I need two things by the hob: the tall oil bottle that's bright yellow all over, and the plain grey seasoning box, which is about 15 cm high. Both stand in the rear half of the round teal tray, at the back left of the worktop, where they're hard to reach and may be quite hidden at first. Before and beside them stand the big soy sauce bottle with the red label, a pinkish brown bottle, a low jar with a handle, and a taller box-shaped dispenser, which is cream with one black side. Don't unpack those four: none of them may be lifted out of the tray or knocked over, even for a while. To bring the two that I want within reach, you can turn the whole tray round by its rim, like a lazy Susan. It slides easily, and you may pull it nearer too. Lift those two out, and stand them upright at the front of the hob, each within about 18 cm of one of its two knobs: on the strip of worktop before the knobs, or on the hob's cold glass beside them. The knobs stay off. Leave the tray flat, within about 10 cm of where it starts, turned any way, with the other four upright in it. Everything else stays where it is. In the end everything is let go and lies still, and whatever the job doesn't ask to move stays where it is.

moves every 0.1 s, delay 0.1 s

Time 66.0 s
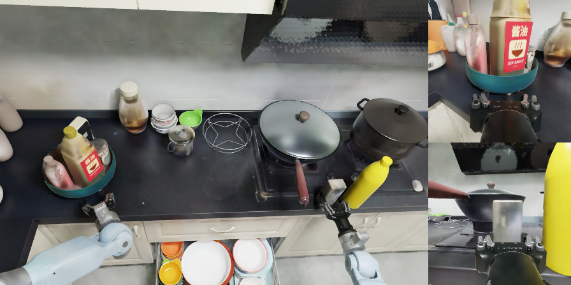C550 R634751407487501599599500513064e639728245 L401753393449544574583501556068e384677281

R497498500
R497498500
R497498500
R497498500
R497498500
R498499501
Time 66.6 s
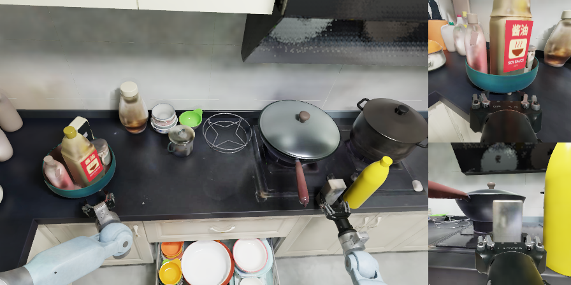C550 R633751407487501599599501513064e639728245 L401754393449544574582501557068e385676281

hold
hold
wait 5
R500500500500500500530 L496499504
R500500500500500500530 L493498509
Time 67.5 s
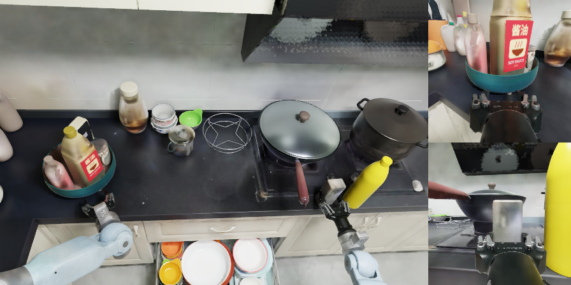C550 R633751407486501599599501514064e639728245 L401753393449544574582501557068e385676282

R500500500500500500527 L491498513
R500501499500500500510 L491500513
R502501485 L489501515
R505501471 L486499519
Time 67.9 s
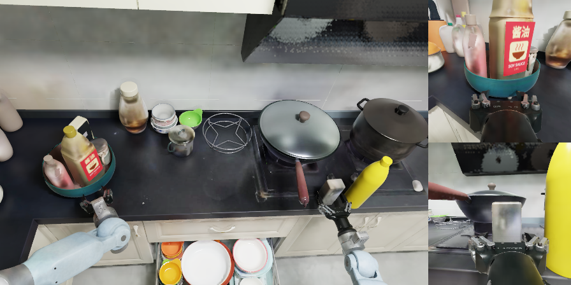C550 R633750406486500599599501514092e639728244 L398753397449544574583501556069e385677282

R507500464 L484498521
R504499465 L483498522
R503497466 L483498521e496511507
R503495470 L485497519e495511506
